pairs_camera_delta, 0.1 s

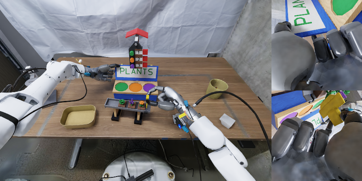R 54 34 569, -86 22 45, -17 72 -67, 20, tips -67 -150 218, -67 -179 219, -31 -144 124, -10 -148 122, 4 -150 110. L -102 -124 776, 100 0 -3, 3 34 94, 56, tips -59 129 228, -56 196 230, -23 144 133, -4 147 129, 10 155 118. Camera 612, -1 -69 -73

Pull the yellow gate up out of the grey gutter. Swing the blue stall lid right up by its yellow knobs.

R: position x=+0 y=+0 z=+0 grip=-7 thumb thumb_x=+0 thumb_y=+1 thumb_z=+0 index index_x=+0 index_y=+0 index_z=+0 middle middle_x=+0 middle_y=+0 middle_z=+0 | L: position x=+2 y=-4 z=+8 rotation rx=+0.0 ry=+0.0 rz=+0.3 grip=+3 thumb thumb_x=+0 thumb_y=+0 thumb_z=+0 index index_x=+0 index_y=+0 index_z=+0 middle middle_x=+0 middle_y=+0 middle_z=+0
